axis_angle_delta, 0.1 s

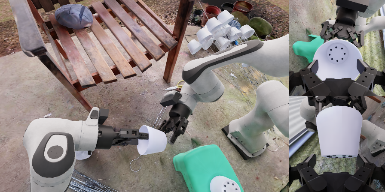R 103 31 373, -52 85 2, 41 26 -88, 85. L 140 106 405, -37 -82 -43, -19 -39 90, 80. Camera 18 156 969, 42 -22 -88, -45 -89 0

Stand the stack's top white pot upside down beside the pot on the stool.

right position: 0.2 0.9 -0.5; rotation: -0.86 -0.50 0.03 0.6; gripper: 8.5
left position: 0.2 -0.1 0.0; rotation: -0.26 0.73 -0.63 0.4; gripper: 8.0
